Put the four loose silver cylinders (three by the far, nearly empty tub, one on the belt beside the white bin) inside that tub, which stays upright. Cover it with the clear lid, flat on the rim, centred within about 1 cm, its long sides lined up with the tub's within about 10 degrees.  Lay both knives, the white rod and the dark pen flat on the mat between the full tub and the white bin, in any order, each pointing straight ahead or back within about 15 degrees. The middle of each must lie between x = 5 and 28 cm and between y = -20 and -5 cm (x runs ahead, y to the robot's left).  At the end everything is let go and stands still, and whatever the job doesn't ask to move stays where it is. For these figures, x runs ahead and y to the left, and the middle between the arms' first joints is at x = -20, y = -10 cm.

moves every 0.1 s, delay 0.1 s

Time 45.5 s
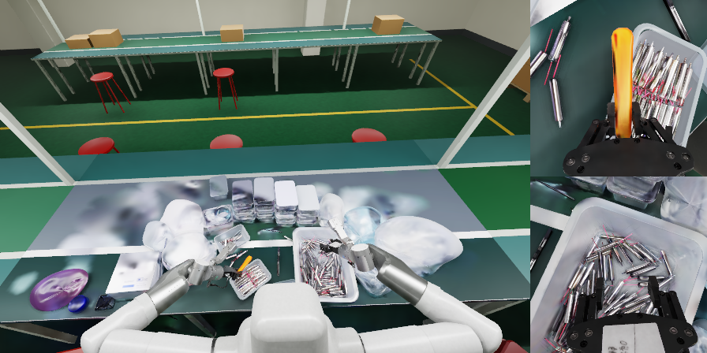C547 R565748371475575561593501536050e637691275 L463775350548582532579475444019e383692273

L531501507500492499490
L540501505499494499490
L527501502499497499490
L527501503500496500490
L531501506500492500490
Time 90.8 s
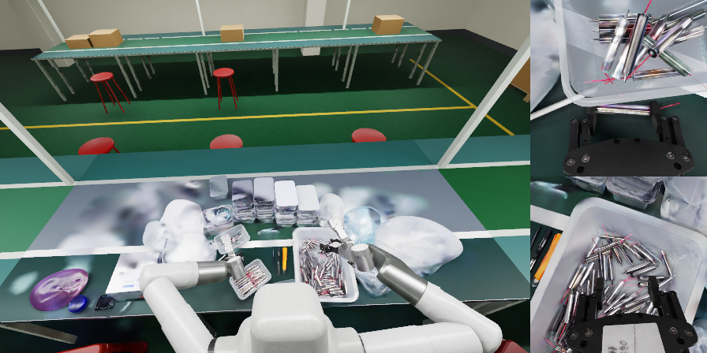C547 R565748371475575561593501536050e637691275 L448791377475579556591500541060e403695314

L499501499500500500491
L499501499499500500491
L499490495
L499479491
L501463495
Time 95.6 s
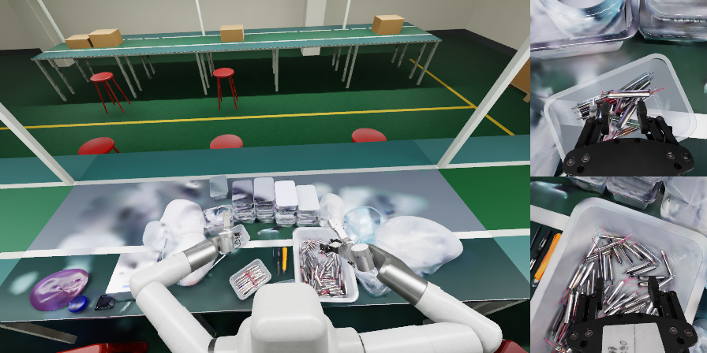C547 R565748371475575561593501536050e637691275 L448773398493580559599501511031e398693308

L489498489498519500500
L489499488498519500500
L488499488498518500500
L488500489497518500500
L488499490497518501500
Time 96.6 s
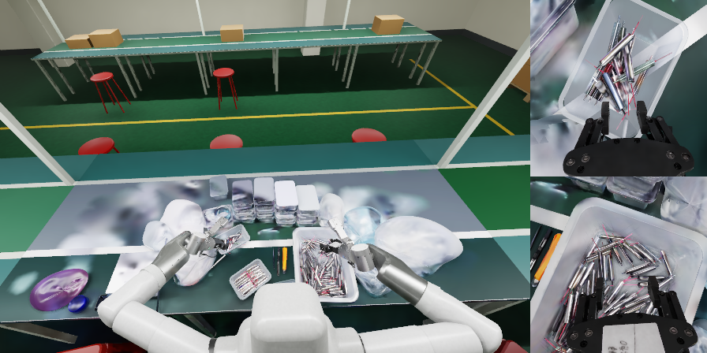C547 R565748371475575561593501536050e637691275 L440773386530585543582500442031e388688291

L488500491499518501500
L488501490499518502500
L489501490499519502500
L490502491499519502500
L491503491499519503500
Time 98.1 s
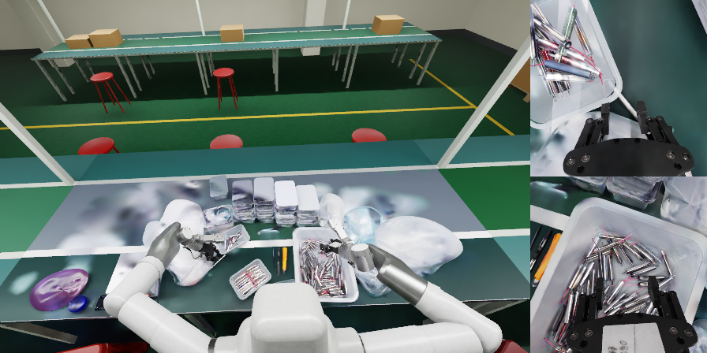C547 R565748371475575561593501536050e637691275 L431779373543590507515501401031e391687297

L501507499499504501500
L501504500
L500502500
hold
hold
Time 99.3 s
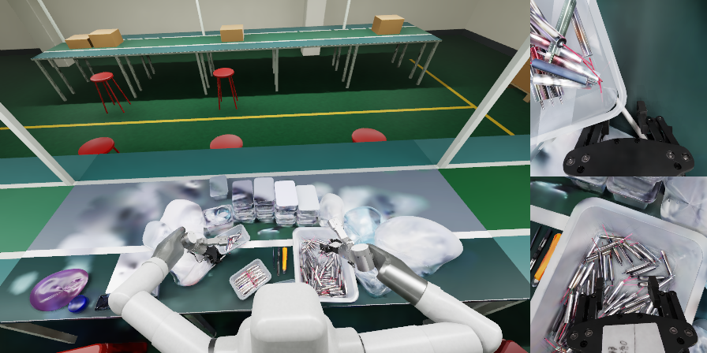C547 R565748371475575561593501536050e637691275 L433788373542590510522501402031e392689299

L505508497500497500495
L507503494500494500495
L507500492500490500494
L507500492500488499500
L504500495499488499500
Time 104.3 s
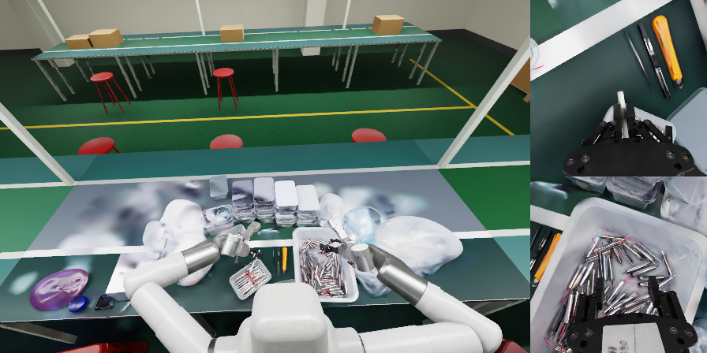C547 R565748371475575561593501536050e637691275 L486767369535589528587480456006e399686309

L528492523502492500495
L525498528502492501495
L521502525501494502495
L514517516501495502495e518521515
L508531509502495502495e512530510
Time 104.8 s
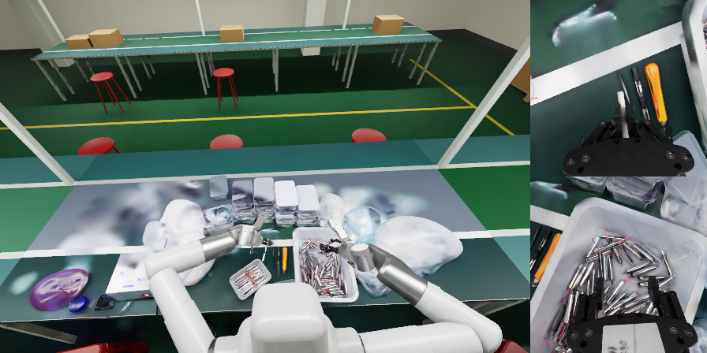C547 R565748371475575561593501536050e637691275 L497765382529589536593483468006e411686320

L506539501500495502495
L505538499501497504495
L502539499502497505495
L501530496501498503495e507523502
L501525496e503523500
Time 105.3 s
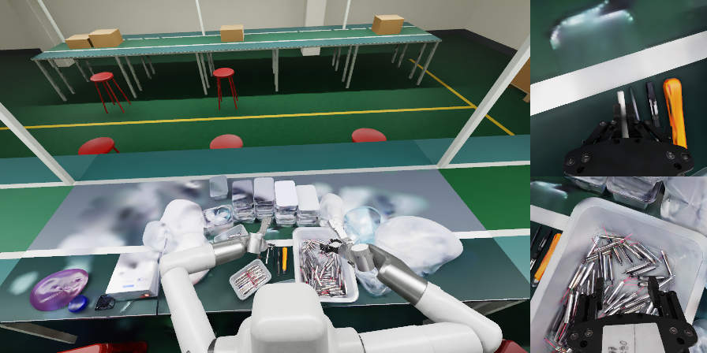C547 R565748371475575561593501536050e637691275 L498780385522589541596489474006e416696324

L501526498
L500525498
L501520497
L501510498500500501514
L501505498500500501510
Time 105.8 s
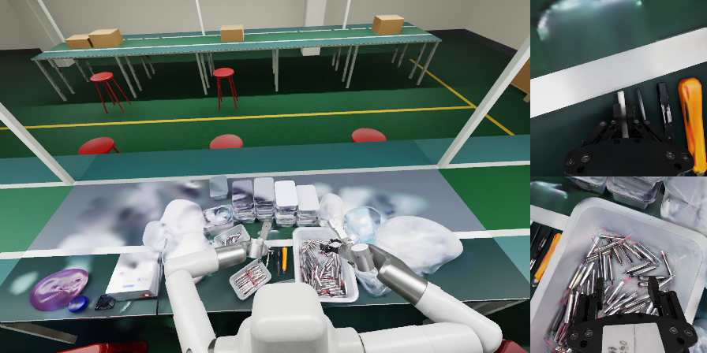C547 R565748371475575561593501536050e637691275 L498791385520589542596490475006e418704324

L502502498500501500508
L501502498
L500502498
L500502498
L496490498
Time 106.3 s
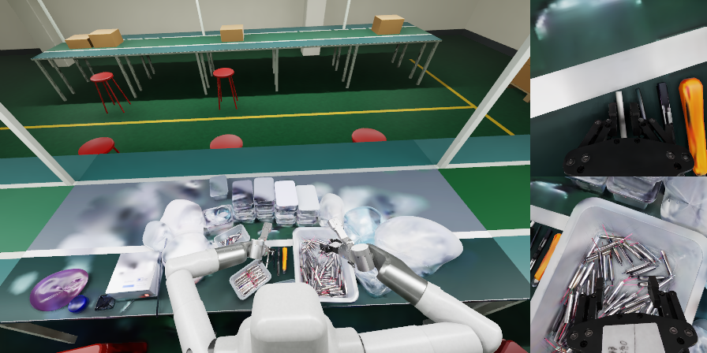C547 R565748371475575561593501536050e637691275 L498791385520589542596490475015e418704324

L491477499
L483464503501500500521
L477459504501500500521e476487486
L484473503501499500514e483495490
L495489502
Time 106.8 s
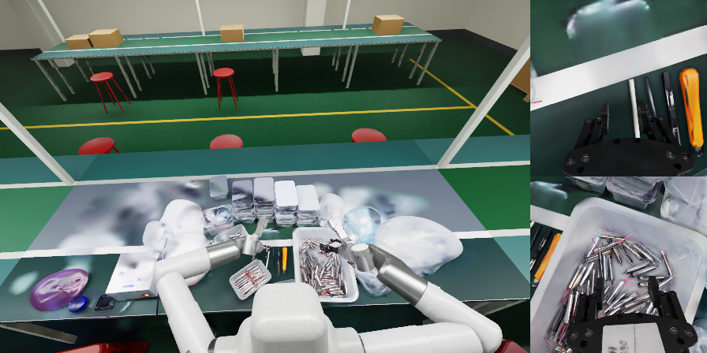C547 R565748371475575561593501536050e637691275 L491779384519589541596491474034e412699320

L502499499
hold
hold
L501493500503508501500
L500487500506515503500
L497484499508517503500
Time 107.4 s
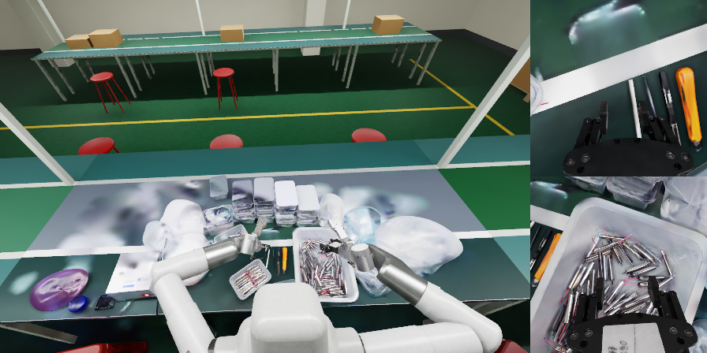C547 R565748371475575561593501536050e637691275 L491777384522588542594492467035e409698319

L497484498508517503500
L495486494508517503500
L494487492509518502500
L491491488508518501500
L489493486508517501500
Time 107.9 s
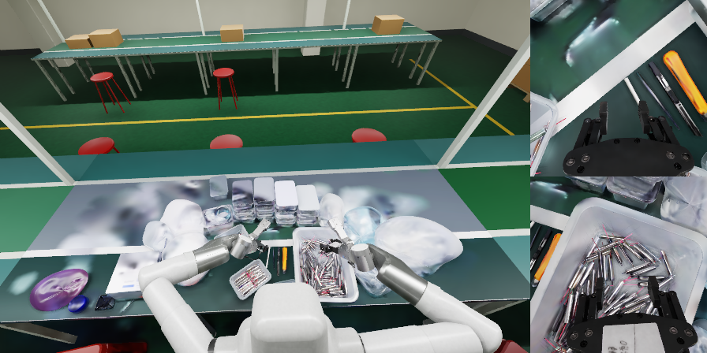C547 R565748371475575561593501536050e637691275 L490769381533582547578504438035e402694312

L488496485508516501500
L489498484508517500500
L488500483507517499500
L487501482507517499500
L487503482508517499500
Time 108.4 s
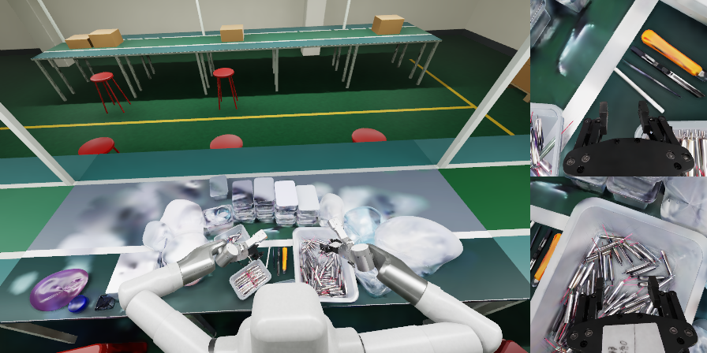C547 R565748371475575561593501536050e637691275 L486768373548575546555515418035e393692300

L488504482507517498500
L488504480507516498500
L488504480507516498500
L490504477507517497500
L490503477507517497500
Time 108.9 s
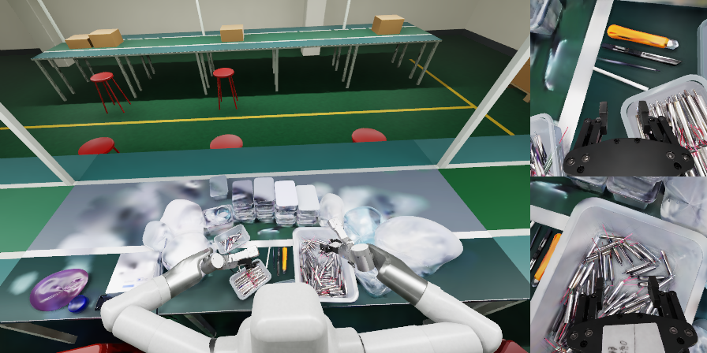C547 R565748371475575561593501536050e637691275 L482769363564567538526527407035e386692288

L491503475507516498500
L494503473507516498500
L498502471508516497500
L500501470508516496500
L503500468508516496500
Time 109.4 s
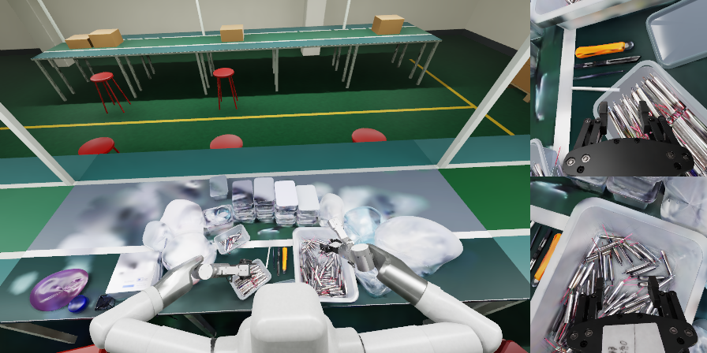C547 R565748371475575561593501536050e637691275 L480769349577558525499541409035e384693279

L505499467509516497500
L509498465511515496500
L511497465512514495500
L511497464512513495500
L511496465513512495500
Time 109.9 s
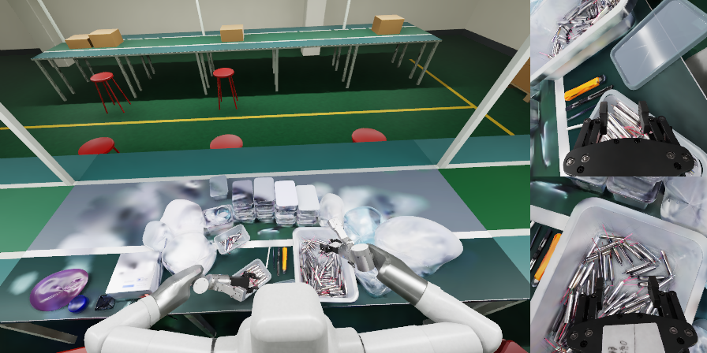C547 R565748371475575561593501536050e637691275 L485768332586550513478560423035e382694273

L512496464513510494500
L512497464514509493500
L512499465514508492500
L512501467514507492500
L512507470515506491500
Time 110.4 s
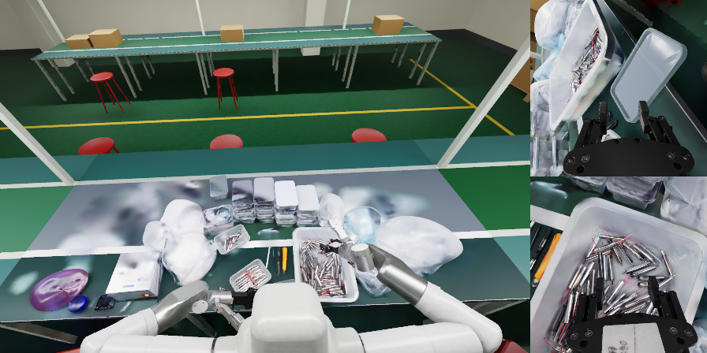C547 R565748371475575561593501536050e637691275 L491766316592537510473581448035e382696269

L512513472515506491500
L511520476514505492500
L511523481514505491500
L510526486515505491500
L509528490515504491500e513533525
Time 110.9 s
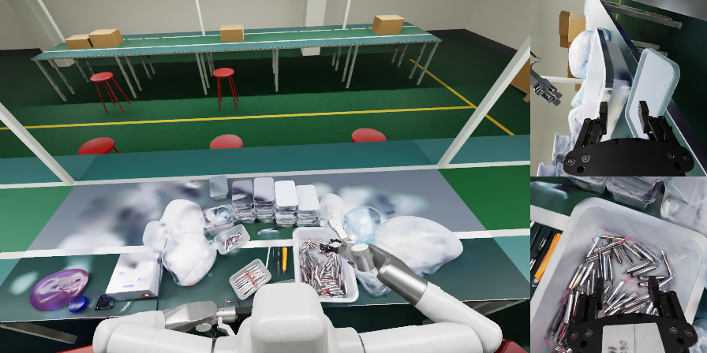C547 R565748371475575561593501536050e637691275 L498773306598518510484596478035e384702277

L507528493514503492500e514535519
L506525496512502493500
L505518497508502495500
L504515498503501498500
L504513499
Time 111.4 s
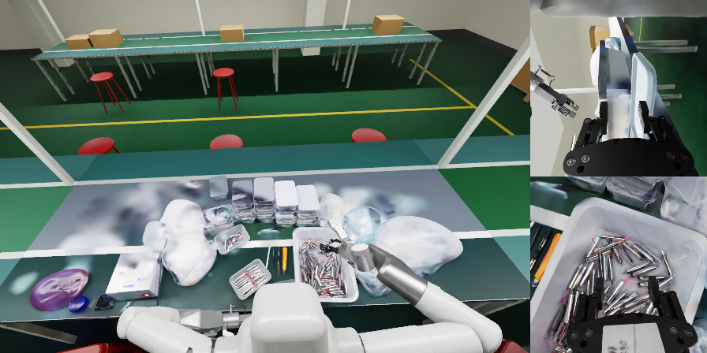C547 R565748371475575561593501536050e637691275 L501783305599505509495600499035e390715287

L503511499
L503509500
L502508500
L502506500
L502506500
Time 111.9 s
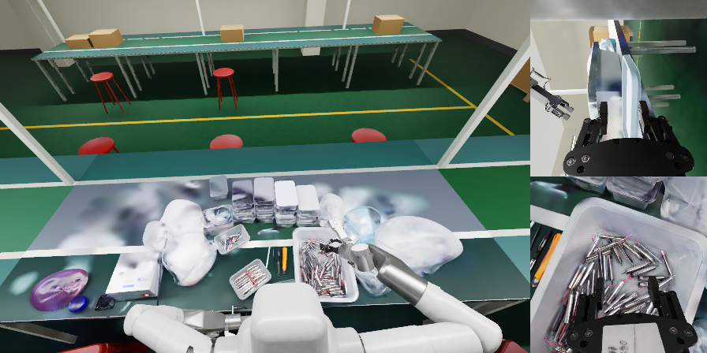C547 R565748371475575561593501536050e637691275 L502788304599505509495600499035e392719289

L503507500
L502505500
L501502500
hold
hold
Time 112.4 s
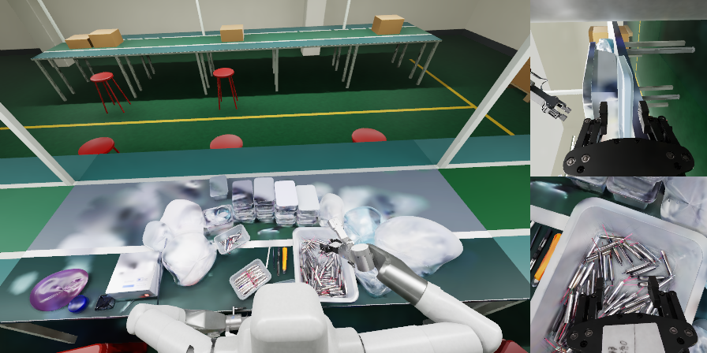C547 R565748371475575561593501536050e637691275 L502790304599505509495600499035e393721291

hold
L506504501
L513508501
L517507500
L518504499
L515502500
L512500500
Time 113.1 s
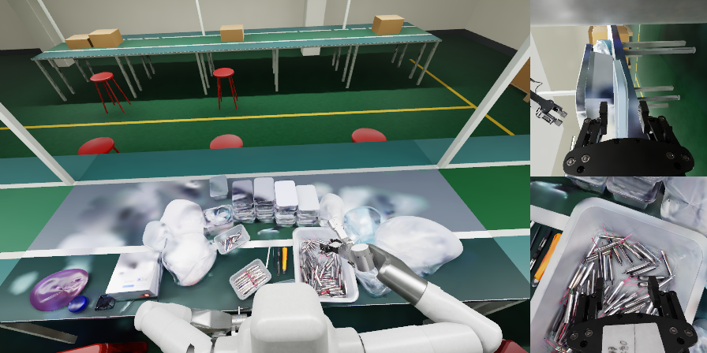C547 R565748371475575561593501536050e637691275 L509793305599505509495600500035e397724293

L506500500501500500477
L502499499500500500477
L501499499500501500472
L500499499500501500484
L500500499500500500490
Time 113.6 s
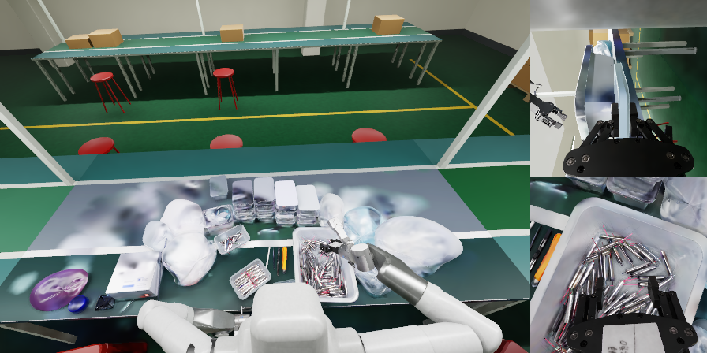C547 R565748371475575561593501536050e637691275 L511792305599505509495600500011e398725294

L500500499500500500490
L500500500500500500490
L496492498
L492483495
L482472490
L476465487
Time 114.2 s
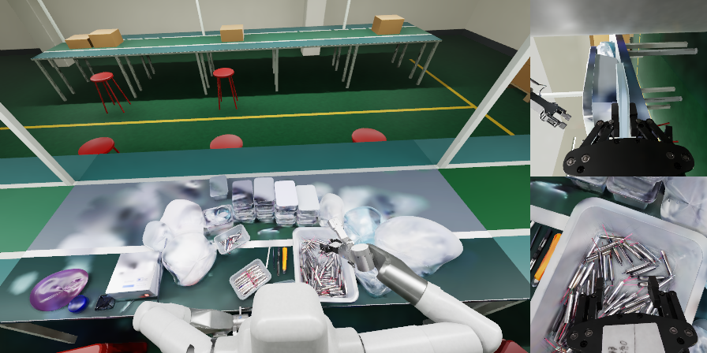C547 R565748371475575561593501536050e637691275 L509788303600505508495600500010e395721291

L483457493
L493450500
L497445506
L496446510
L495448513
